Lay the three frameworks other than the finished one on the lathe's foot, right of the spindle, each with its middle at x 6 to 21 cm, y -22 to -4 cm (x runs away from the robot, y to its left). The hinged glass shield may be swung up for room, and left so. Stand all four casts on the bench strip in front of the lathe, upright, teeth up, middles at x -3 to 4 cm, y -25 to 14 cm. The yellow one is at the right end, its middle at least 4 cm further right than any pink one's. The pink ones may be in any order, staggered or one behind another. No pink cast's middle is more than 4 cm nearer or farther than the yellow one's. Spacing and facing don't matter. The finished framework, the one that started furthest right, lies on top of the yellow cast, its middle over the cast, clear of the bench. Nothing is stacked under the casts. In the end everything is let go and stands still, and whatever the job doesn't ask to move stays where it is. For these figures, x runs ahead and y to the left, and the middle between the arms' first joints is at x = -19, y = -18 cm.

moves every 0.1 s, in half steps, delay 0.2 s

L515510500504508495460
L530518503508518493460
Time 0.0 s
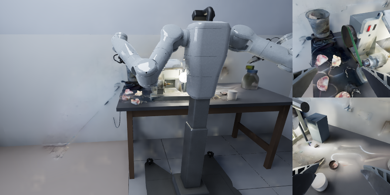C519 R706543572456558568584500555079e692524465 L478544551523559578596500472079e503538440

L553536505515532483460
L571548504521544479460
L582558505523550473467e484494506
L590560506527554471484e464488516
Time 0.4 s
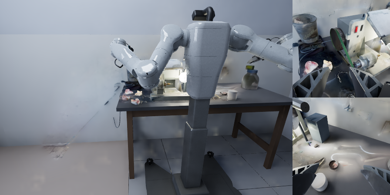C519 R706543572456558568584500555079e692524465 L486548551541550576589497454026e503539441

L590570502522558471500
L590568502522558471500
L583558507523552473500
L577554509522546477500e441506574
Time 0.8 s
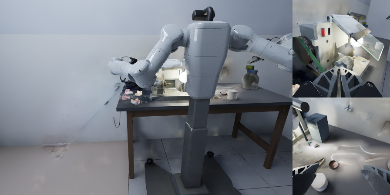C519 R706543572456558568584500555079e692524465 L507561552581521555557495418000e495540448

L557538506517534483500e437480559
L540534499505524489500
L520518500503512495500
L506506501e487490509
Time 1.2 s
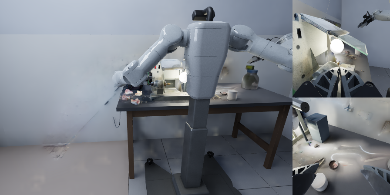C519 R706543572456558568584500555079e692524465 L519569553594504534534500406000e486541460

Le490490502
hold
hold
hold
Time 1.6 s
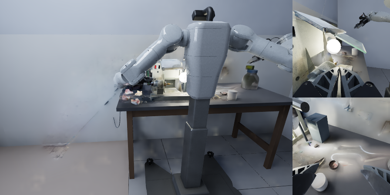C519 R706543572456558568584500555079e692524465 L520570553594503533533501406000e484540462

L521500503
L540500505
L569500503e489480490
L589500504e486476491
L593494495
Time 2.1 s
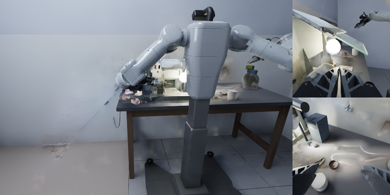C519 R706543572456558568584500555079e692524465 L525570555594504534534501406000e485540461

L587486494
L554468483
L524454472
L505438469e495456463
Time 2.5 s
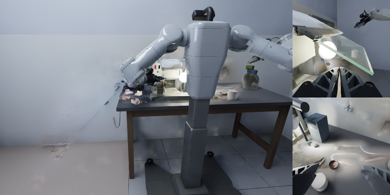C519 R706543572456558568584500555079e692524465 L543567554595503532532501405000e484536457

L504422467e497452459
L507406470
L507400475
L508394484
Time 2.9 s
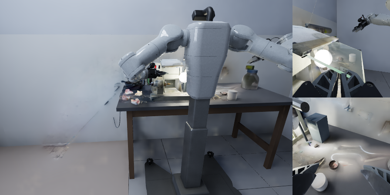C519 R706543572456558568584500555079e692524465 L543554548594505534534499406000e484529450

L506392492
L505392503
L506394511
L504398524
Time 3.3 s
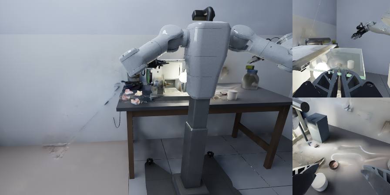C519 R706543572456558568584500555079e692524465 L543537547594504534534498406000e485526447

L503398532
L502408538
L501420540
L482444529
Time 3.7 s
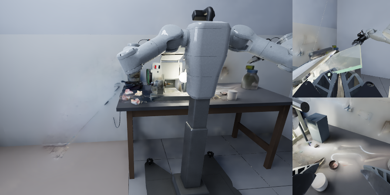C519 R706543572456558568584500555079e692524465 L543516553594504533533499406000e480524453

L465462519
L434484505
L411498492
L423506491
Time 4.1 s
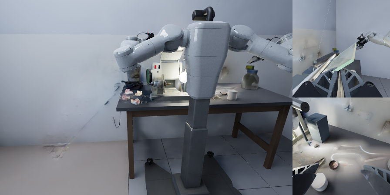C519 R706543572456558568584500555079e692524465 L539509557595504531531500405000e476523458

L444508496
L472504498e497488497
L490502502e497488497
hold
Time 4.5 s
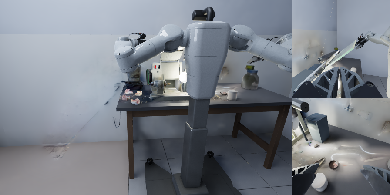C519 R706543572456558568584500555079e692524465 L525510555594503533533501405000e477523457

hold
hold
L491514496498498504524
L484530492496496505524
L467560485494492508517
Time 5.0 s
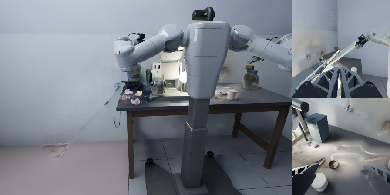C519 R706543572456558568584500555079e692524465 L525511555594505533533501406007e477522455

L457582478491488514500
L448598474489486515500e524484458
L445606472489486515500e519474460
L441614470486484516500
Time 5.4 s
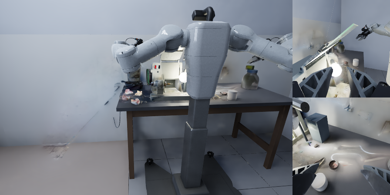C519 R706543572456558568584500555079e692524465 L517526551591515539539500408024e481522450

L441614470486484516500
L446616484486484516500
L448618498485484517500e493480501
L456616519486484516500e478482519
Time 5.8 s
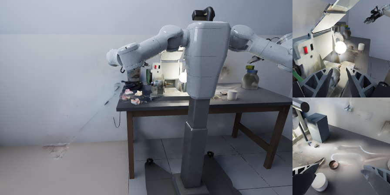C519 R706543572456558568584500555079e692524465 L505550546583530547550498413024e483519446

L462616533485486517500
L469612547488486516500
L472608560488486516500
L475608563488488516500
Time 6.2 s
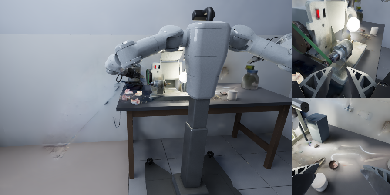C519 R706543572456558568584500555079e692524465 L495574553572544553560498420024e478517451

L476608562488488516500
L477598553489488515500
L480590548490490513500
L486564535491494509500
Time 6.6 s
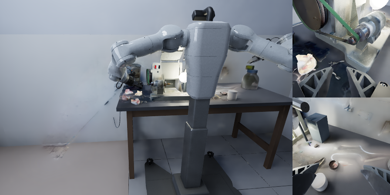C519 R706543572456558568584500555079e692524465 L490593565562555556567499426024e472517462

L490544522495496506500e494514532
L495520511e502516510
L500506504
hold
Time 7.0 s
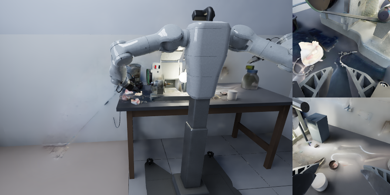C519 R706543572456558568584500555079e692524465 L487605572555562556571500429024e468517472

hold
hold
L511510510
L522518519
L533524529
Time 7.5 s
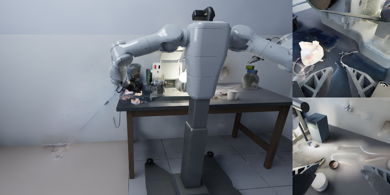C519 R706543572456558568584500555079e692524465 L488606573555562556571500430024e469519473

L539528536
L535524534
L527520528
L516518518
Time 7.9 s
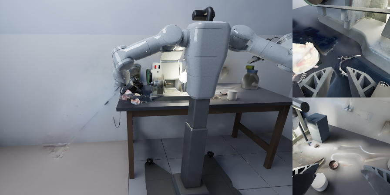C519 R706543572456558568584500555079e692524465 L495611578555562556571500429024e470525476

L510518511
L505520504
L502520501
L500514500498502499490
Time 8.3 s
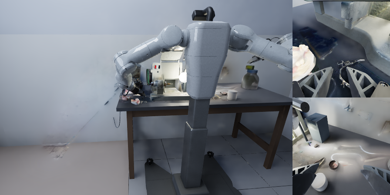C519 R706543572456558568584500555079e692524465 L497615581555562556571500430024e472530478

L500506500498502499490
L498504499500500500481
L501504498500500500486
L499504497
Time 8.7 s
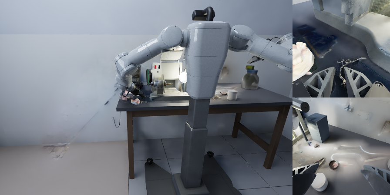C519 R706543572456558568584500555079e692524465 L497616581556561556570500429005e473533479

L500504496
L500504496
L502504496
L501484498
L499462497
L499446502
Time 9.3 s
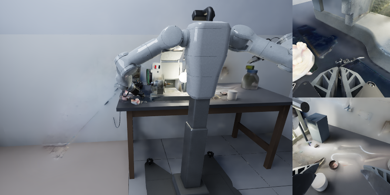C519 R706543572456558568584500555079e692524465 L497616581556562555571500429002e473532479

L500444504
L503466503
L502486505e501500494
L503494503e504508495
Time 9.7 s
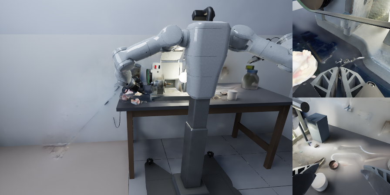C519 R706543572456558568584500555079e692524465 L497608581556562555570500429002e470526477

L502492505
L500492504
L503494503
L501494503
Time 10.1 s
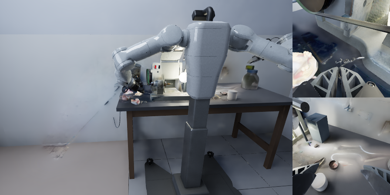C519 R706543572456558568584500555079e692524465 L497608580556562555571500429002e470526477

L501496503
hold
hold
L505494485
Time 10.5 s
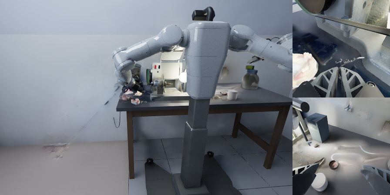C519 R706543572456558568584500555079e692524465 L497607581556562555570500429002e470524475

L510488469503498499499
L516486448501496498499
L521486435501496498499
L526480415501496498499
L530472402502494496499
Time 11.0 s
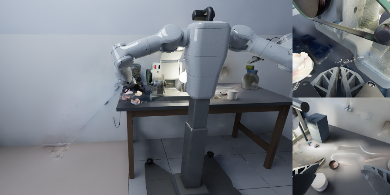C519 R706543572456558568584500555079e692524465 L499604574555560558572501431002e470520469

L535466391504492495499
L540462386504490495499
L572470412504488495499e601498386
L599476443507488494499e606512406
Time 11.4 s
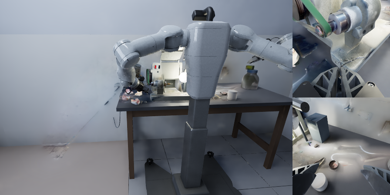C519 R706543572456558568584500555079e692524465 L507597551554556563576500435002e482516447

L621484497509490491499
L624498531506492492499
L628502548507494494499e530568507
L628504553507492494499e538580513
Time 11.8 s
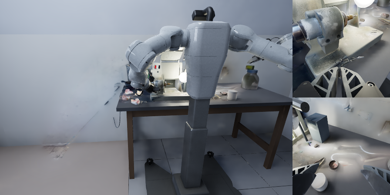C519 R706543572456558568584500555079e692524465 L528595548550552569581501441002e497521434

L626502556507492490499
L627502555507494490499
L615504551505494494499
L605504544505496494499
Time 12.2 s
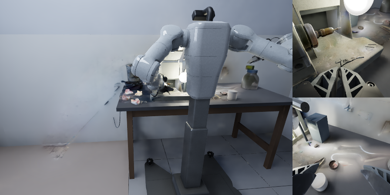C519 R706543572456558568584500555079e692524465 L552597559547548574584501446002e503535438

L585504546504496495499
L572508549
L546518543
L529526533
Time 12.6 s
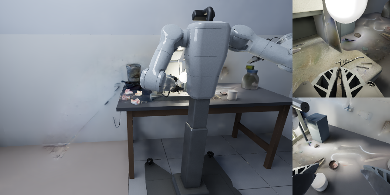C519 R706543572456558568584500555079e692524465 L568598567546545577586501448002e511547444

L512530517e522520515
L504526506
L500518500501500498514
L497508501500500500513
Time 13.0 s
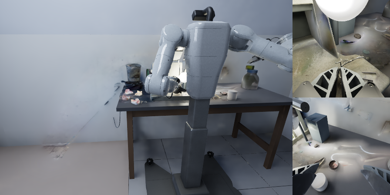C519 R706543572456558568584500555079e692524465 L573603573546544577586500448002e516554449

L498504499500500500509
hold
hold
hold
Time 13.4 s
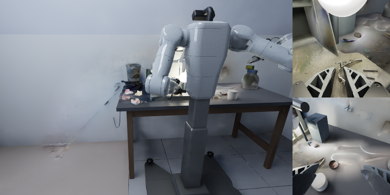C519 R706543572456558568584500555079e692524465 L573604573547543577585500448014e516554449

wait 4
L493490486
L484480473
L474466461
L467460456
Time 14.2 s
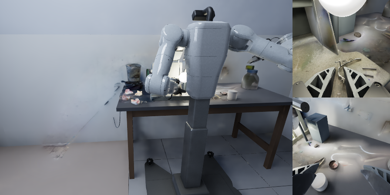C519 R706543572456558568584500555079e692524465 L571602570546544577586500448014e515551447

L463472456500500500540
L459486459500500500540
L459496461499500502540
L460496464499500502533
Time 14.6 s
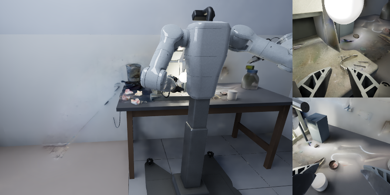C519 R706543572456558568584500555079e692524465 L565597562547543577586500448037e510543440

L461496464499500502520
L459498465499500502508
L437498460
L414498453497500503500
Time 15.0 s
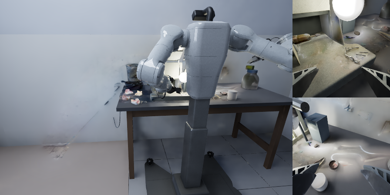C519 R706543572456558568584500555079e692524465 L556596554546544577586500448078e506532434

L387504454493500506500
L373504461492502507500e493446481
L361504471491502509500e502466486
L358502478491498509500
